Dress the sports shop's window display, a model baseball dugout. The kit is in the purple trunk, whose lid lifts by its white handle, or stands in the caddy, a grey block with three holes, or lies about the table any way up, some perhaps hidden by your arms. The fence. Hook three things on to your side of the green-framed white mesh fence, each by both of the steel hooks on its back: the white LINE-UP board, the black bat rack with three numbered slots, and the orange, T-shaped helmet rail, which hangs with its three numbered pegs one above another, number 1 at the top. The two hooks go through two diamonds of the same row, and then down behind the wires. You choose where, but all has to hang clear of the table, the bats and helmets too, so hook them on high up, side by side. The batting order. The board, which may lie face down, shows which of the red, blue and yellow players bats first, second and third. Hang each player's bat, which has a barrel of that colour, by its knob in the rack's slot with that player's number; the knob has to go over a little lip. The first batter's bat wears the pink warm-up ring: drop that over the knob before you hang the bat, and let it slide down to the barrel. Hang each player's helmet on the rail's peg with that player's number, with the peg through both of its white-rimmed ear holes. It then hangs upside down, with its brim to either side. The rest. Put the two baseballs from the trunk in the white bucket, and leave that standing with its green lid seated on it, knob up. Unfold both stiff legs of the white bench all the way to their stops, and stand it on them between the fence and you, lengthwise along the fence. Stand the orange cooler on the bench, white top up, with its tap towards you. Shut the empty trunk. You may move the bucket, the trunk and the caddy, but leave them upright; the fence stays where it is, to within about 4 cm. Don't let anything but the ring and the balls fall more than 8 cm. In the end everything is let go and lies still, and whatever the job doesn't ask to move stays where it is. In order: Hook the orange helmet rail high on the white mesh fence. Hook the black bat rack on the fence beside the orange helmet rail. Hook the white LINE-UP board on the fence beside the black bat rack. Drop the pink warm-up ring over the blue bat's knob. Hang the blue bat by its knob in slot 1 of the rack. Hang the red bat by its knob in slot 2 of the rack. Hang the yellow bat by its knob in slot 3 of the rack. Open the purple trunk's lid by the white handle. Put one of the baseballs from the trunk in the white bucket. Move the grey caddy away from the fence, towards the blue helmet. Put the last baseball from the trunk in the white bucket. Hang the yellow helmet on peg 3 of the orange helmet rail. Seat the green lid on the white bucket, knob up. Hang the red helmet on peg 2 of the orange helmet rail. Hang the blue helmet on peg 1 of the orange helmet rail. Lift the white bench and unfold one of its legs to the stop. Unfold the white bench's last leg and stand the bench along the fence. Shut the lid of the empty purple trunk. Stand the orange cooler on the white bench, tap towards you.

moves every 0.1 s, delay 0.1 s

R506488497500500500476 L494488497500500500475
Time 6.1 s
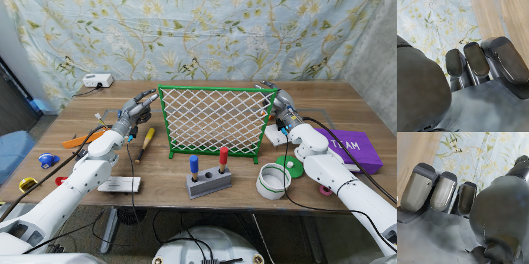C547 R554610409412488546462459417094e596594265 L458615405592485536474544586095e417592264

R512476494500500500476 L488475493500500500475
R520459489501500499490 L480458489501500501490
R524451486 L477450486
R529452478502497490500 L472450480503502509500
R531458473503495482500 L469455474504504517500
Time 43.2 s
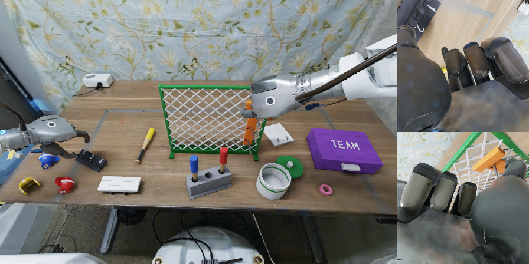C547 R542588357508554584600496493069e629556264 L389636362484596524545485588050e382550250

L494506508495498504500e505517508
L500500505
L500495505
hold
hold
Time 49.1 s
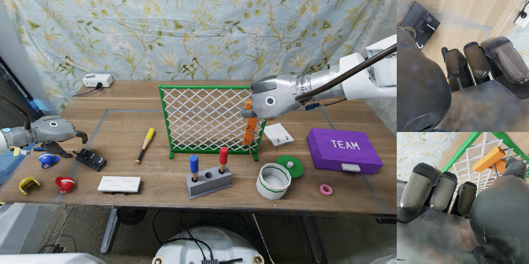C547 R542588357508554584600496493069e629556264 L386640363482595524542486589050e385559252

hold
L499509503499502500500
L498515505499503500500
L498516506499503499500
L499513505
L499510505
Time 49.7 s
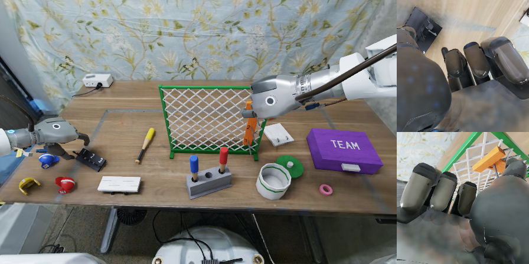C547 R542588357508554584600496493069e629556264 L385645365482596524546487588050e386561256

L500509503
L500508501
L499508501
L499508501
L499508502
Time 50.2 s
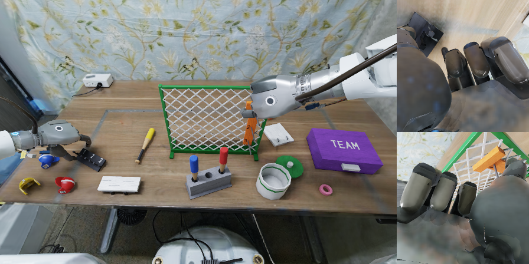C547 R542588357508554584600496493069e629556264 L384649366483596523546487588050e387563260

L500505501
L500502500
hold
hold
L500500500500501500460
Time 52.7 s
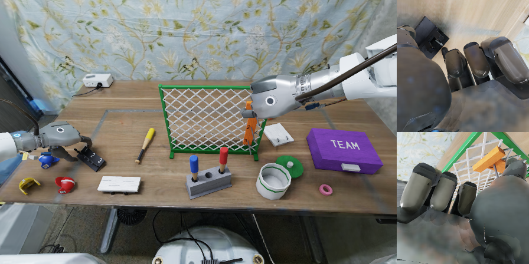C547 R542588357508554584600496493070e629556264 L384650366483596524547486587050e388563260

L503483496
L504474493
L503476494
L502484494
L502494496
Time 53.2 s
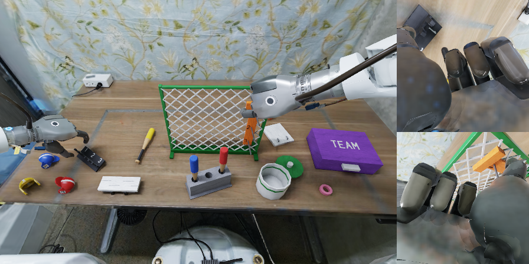C547 R542588357508554584600496493070e629556264 L386640364483596524546486588050e385559255

L501498498
hold
hold
hold
hold
L507494495502502501472
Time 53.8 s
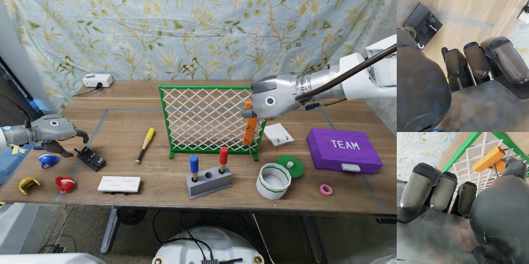C547 R542588357508554584600496493070e629556264 L386640364483596524546486587050e384557252

L514488490505504502472
L522489480506505503489
L528493471507505502500
L524500472504504501500e503509462
L517505479502502500500e506515473
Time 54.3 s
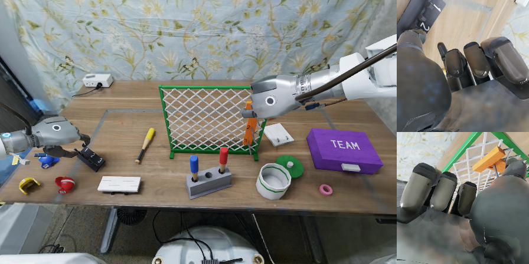C547 R542588357508554584600496493070e629556264 L395636356481592533553481583022e383555242

L508502493
L503499499
hold
hold
hold
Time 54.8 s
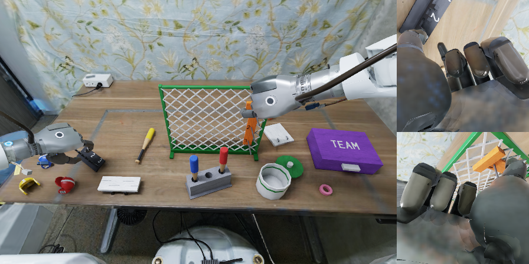C547 R542588357508554584600496493070e629556264 L398637353482592535553479582022e385559236

hold
L497511504
L495519507501499500500
L495522506
L496518505
L498510503
L498509503
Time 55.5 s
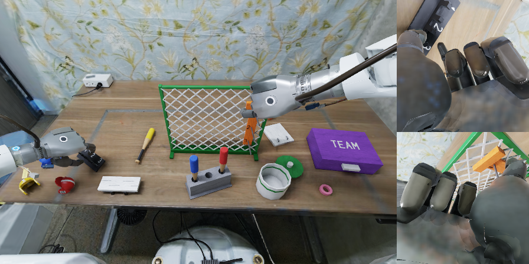C547 R542588357508554584600496493070e629556264 L396644356481592536553479582022e385561240

L498509503
L498510503
L499508502
L499508502
L499508502
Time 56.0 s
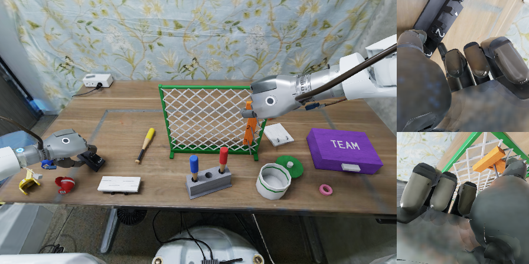C547 R542588357508554584600496493070e629556264 L395648357482592536553479582022e386563242

L498508503
L499505502
L500503500
hold
hold
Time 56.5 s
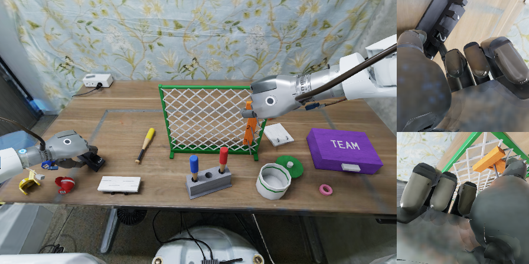C547 R542588357508554584600496493070e629556264 L395649358482592536553479582022e387564243

L501501499500499500476
L502502498500499500476
L502501499
L500501498
hold
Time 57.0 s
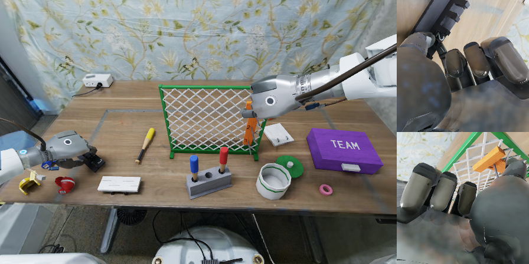C547 R542588357508554584600496493070e629556264 L395650358481591536552478583001e387565243

L500502499
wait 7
L500493499
L500485499
L500466500
L499449504
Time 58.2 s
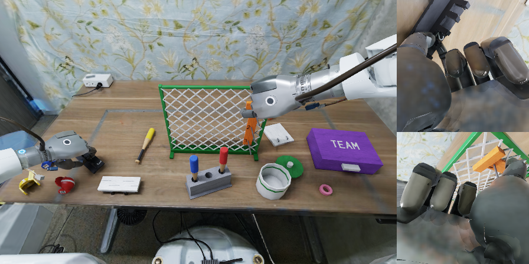C547 R542588357508554584600496493070e629556264 L395646356482592533551480584001e386562241

L499453506
L499465505
L500482503
L501489504
L501493504
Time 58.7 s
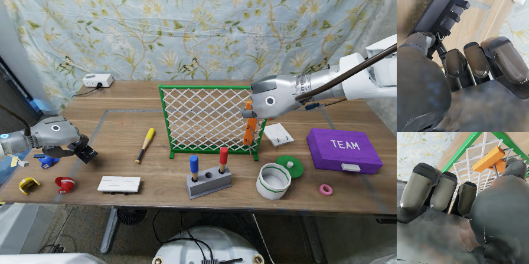C547 R542588357508554584600496493070e629556264 L395634357481592534552480583000e384557238

L501494504
L501493504
L501494504
L501495503
L500497502
L500497502
hold
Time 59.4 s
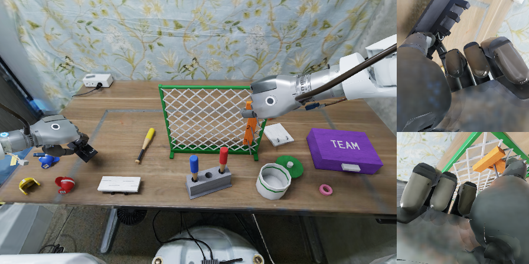C547 R542588357508554584600496493070e629556264 L395632357481592535552479583000e384558237

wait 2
L504502501501492500500
L508505501501485500500
L517510499501475499500
L521511500502467499500
L528510500503464499500
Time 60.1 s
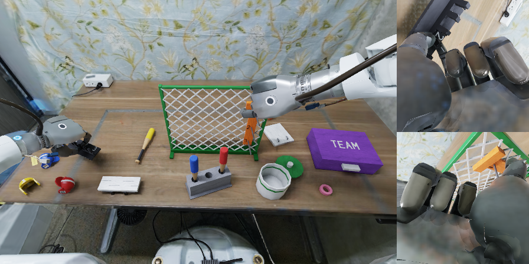C547 R542588357508554584600496493070e629556264 L396634359470591530526478594000e390566230

L531511501503465499500
L535511502503465497500
L535511504503465497500
L533510504502474497500
L529508505502484496500
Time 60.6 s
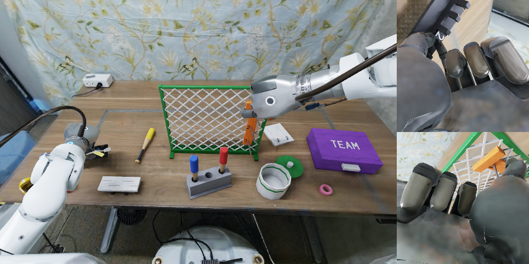C547 R542588357508554584600496493070e629556264 L406639360456589509462473588000e412590226

L513506503500492498500
L507505501
L502502500
L502502499
L502503498
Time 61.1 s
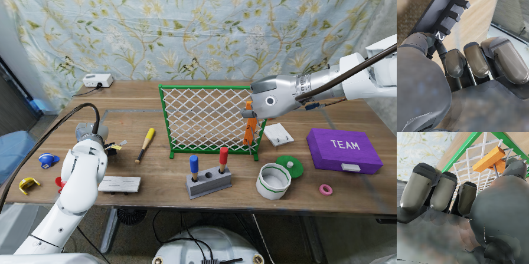C547 R542588357508554584600496493070e629556264 L409640361457590506455473585000e419596231

L501502499
hold
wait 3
L500503500
L500506500
L501507500
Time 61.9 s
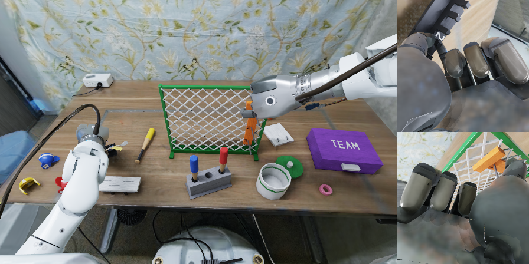C547 R542588357508554584600496493070e629556264 L409642360457590505455474586000e419596231

L500506500
L500506500500500501500
L500506500
L501507500
L500506501499500500500
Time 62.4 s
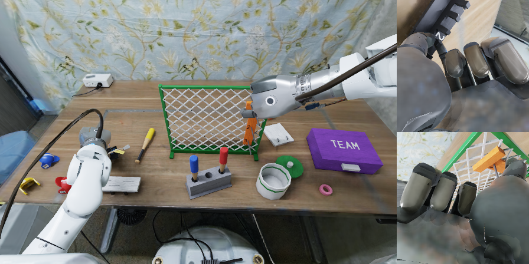C547 R542588357508554584600496493070e629556264 L410645360456590505456473586000e420596231

L500505500
L500505501
L501507500
L500507501
L500506501
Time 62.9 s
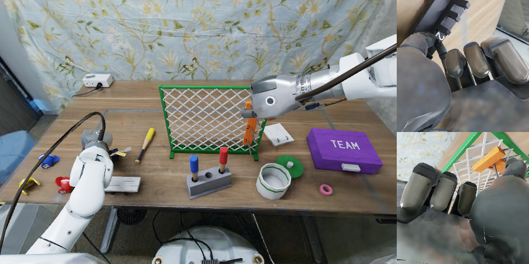C547 R542588357508554584600496493070e629556264 L410649360456590504456475586000e421597231

L500506501
L500506501
L500505499
L500500500
L500500500500500500500
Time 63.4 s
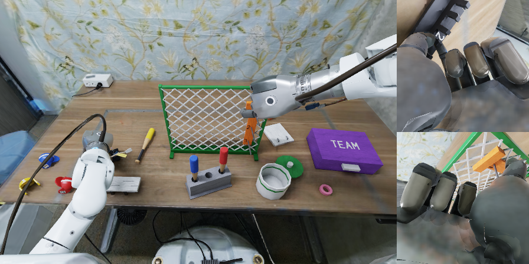C547 R542588357508554584600496493070e629556264 L409649361456589505456473586000e422597232

hold
hold
hold
hold
L500501500500500500524
L500501500500500500524
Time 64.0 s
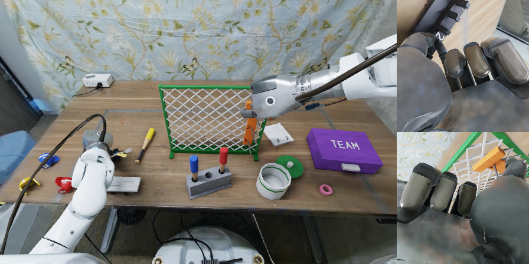C547 R542588357508554584600496493070e629556264 L409649361456589505456473586007e422597232

L500500500500500500516
hold
hold
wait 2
L502496500
L504492499
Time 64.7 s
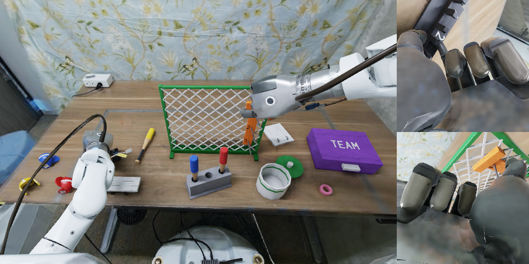C547 R542588357508554584600496493070e629556264 L409650361456589505456473586021e421597231

L509478497501501498500
L513466495502502497500
L499470489506507490500
L485481483510511483500
L468487479509510482500
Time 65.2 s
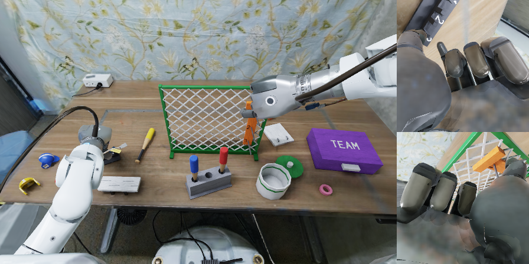C547 R542588357508554584600496493070e629556264 L413640357472595516460474588021e416592224

L466487484507509481500
L463486494506507478500
L460489499504506476500
L460495499505506474500
L462499498506506472500
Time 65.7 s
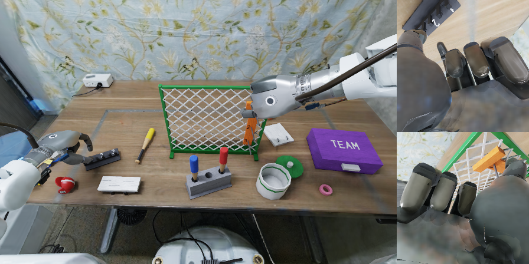C547 R542588357508554584600496493070e629556264 L404635353515595526464480591021e406582215

L464505495505505474500
L468506496504504476500
L478505498502502483500
L486506499501501490500
L495503500501501496500
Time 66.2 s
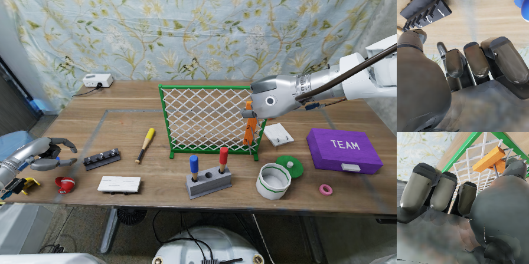C547 R542588357508554584600496493070e629556264 L392636351554579531465487593021e399580228

L498501501
L500499501
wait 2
L507509503505499502500
L513518505510498505500
L513517502507498502500
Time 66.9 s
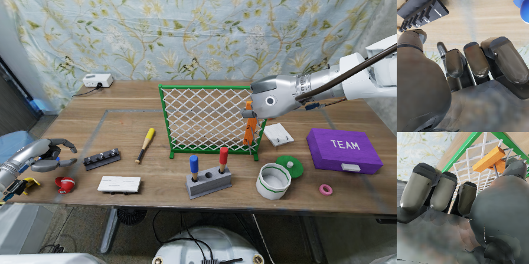C547 R542588357508554584600496493070e629556264 L392638353551578536465482592021e399581231

L510514502506498501500
L508512504507498502500
L511515503506499501500
L508511502504499501500
L505508504
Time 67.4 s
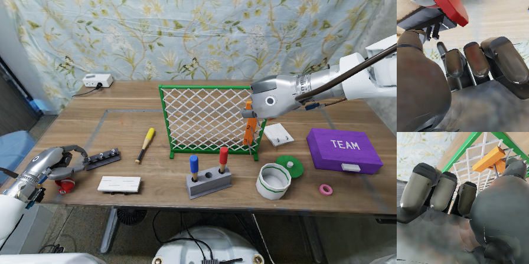C547 R542588357508554584600496493070e629556264 L397646354547575546463469588021e404587233

L504507504
L504506504
L504507503
L503507503
L503507503
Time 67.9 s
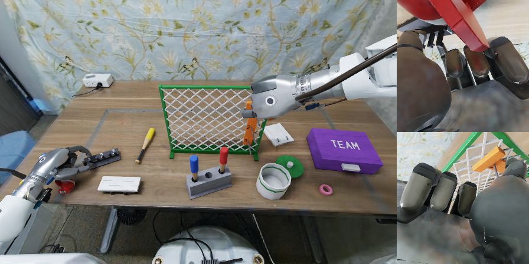C547 R542588357508554584600496493070e629556264 L399649356547575546463469588021e406588235

L502505502
L501503501
hold
hold
hold
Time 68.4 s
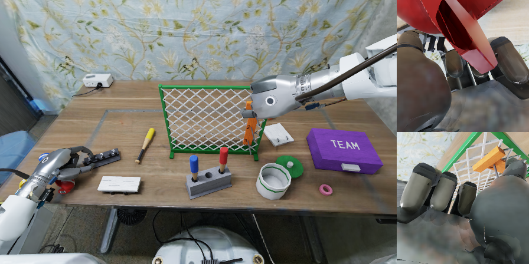C547 R542588357508554584600496493070e629556264 L400650356547575546463469588021e406588236

hold
L500501500501500500477
L500500500501500500477
hold
hold
hold
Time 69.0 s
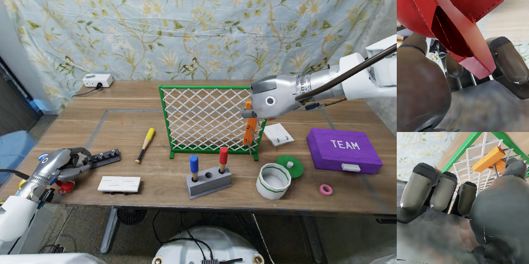C547 R542588357508554584600496493070e629556264 L400650356547575547463468587001e406588236

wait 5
L500492500
L500485500
L499466501
L498453501
L498457500
L499470499
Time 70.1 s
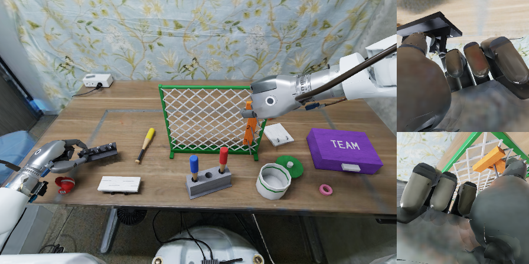C547 R542588357508554584600496493070e629556264 L400637356547575547463469587001e406587229

L499487499
L498494500
L498498501
L498498501
L498498501
L498498501
L498498501
L499499500
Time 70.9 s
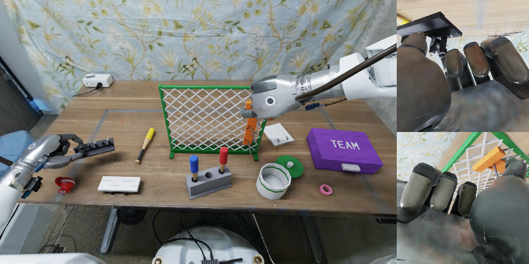C547 R542588357508554584600496493070e629556264 L400632356547575547463468587001e405585225

hold
hold
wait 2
R500500500500500500460 L511492499503500502500
R500500500500500500460 L522483497507500503500
R500500500500500500477 L538472495512501504500
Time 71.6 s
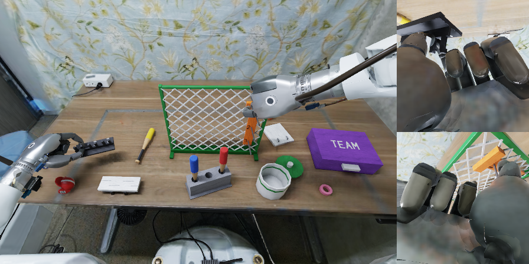C547 R542588357508554584600496493038e629556264 L402630356545574549463465586001e407586223

L545467493514502505500
L549463493515502505500
L548463493515501506500
L549464493515502505500
L551464493515502505500
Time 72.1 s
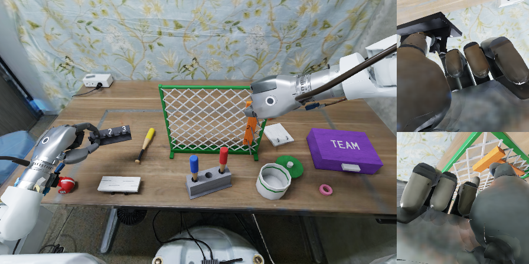C547 R542588357508554584600496493025e628558262 L425612353538564567471439574001e418589212

R496494493500499507500 L551464493515502505500
R491488485500498515500 L551464493515502505500
R486481474500497525500 L550464493515502505500
R484476467500497532500 L550464493515502504500
R485474465500499536500 L551463493515502504500
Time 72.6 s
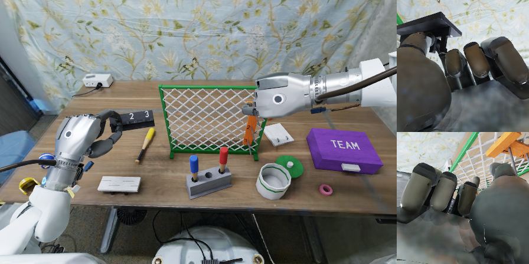C547 R537582350489554584598521499025e625567252 L446596351534550580480421558001e427591207

R486474466500500536500 L550463494515502505500
R487474470501503535500e459535434 L550463493515502505500
R488474475501507535500e453528434 L550463493515502505500
R488477480500509534500 L550462494515503504500
R486478484499509535500 L550461494515503504500
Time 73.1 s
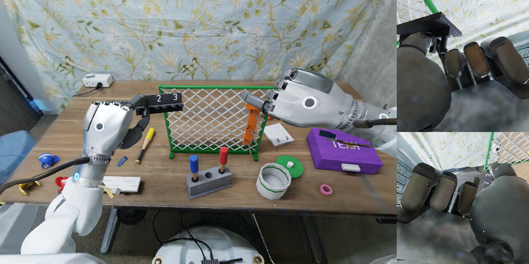C547 R530567336464536586567574497025e606587222 L470579348531532589492407536001e436594207

R481480492498507536500 L550461494516502504500
R477483498499506536500 L550461493516502504500
R473486506499503536500 L550461493515502504500e505508517
R470488510499501537500 L549461493515503505500e502509521
R475491510499500529500 L540470493512503504500
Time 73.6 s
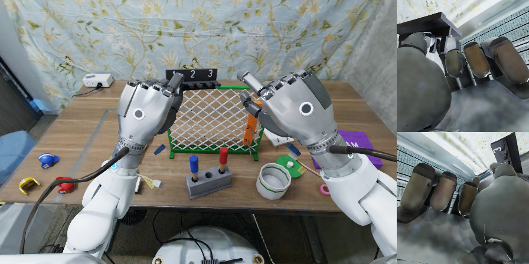C547 R522557335459513590512599491025e577595206 L493562346531511594502401511001e442597212

R480493507499500521500 L528478495508502502500
R490496504500500510500 L514489498504501500500
R495499502500499503500e499502503 L506494499e496501505
Re505501502 L502499500e495500502
L502501500
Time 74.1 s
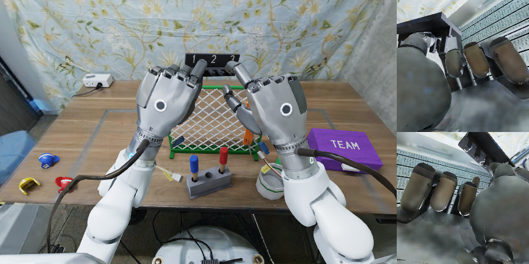C547 R515555338457504590489599491025e564597208 L502554344533503595506400501001e442599217

L502501500
hold
hold
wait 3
R497502509499500502500
R494503515498500503500
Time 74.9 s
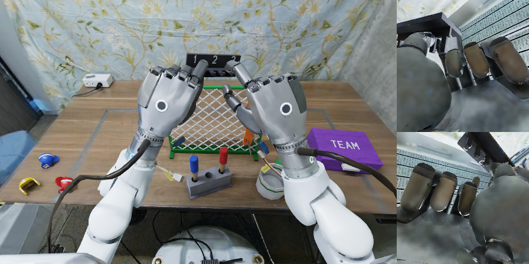C547 R515555339457504590488599490025e564598209 L502554344533503594505400501001e442599217

R493502517498500504500
R494500514499500503500
R495500511
R496500508
R496500507
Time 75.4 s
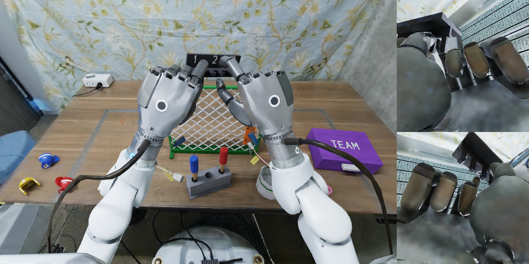C547 R513556345457504590484598488025e561600214 L502554344533503594505400501001e442599217

R496500507
R497500508
R497500508
R498500505
R499499502
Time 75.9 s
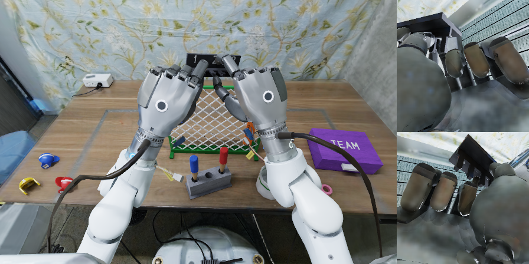C547 R511556348457504590484598488025e560601218 L502554345533503594505400501001e442599217

hold
hold
hold
R500500500500500501476
R500500500500500501476
hold
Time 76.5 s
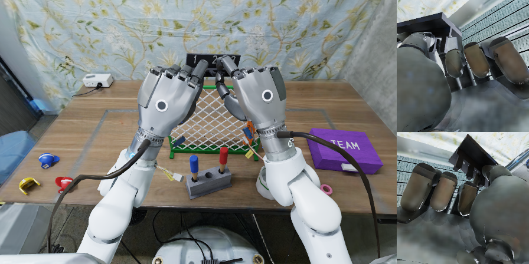C547 R511556349457504590484598488002e560601218 L502554345533503594505400501001e442599218

hold
hold
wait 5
L500500500500500500540
L500500500500500500540
L500500500500500500525
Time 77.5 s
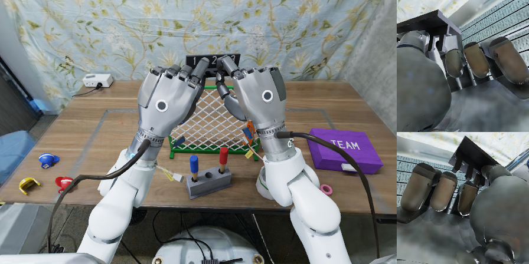C547 R511556349457504590483598488002e560601218 L502554344533503594505400501035e442599217

hold
hold
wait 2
L498500495
L496500491
L487499476499500500500
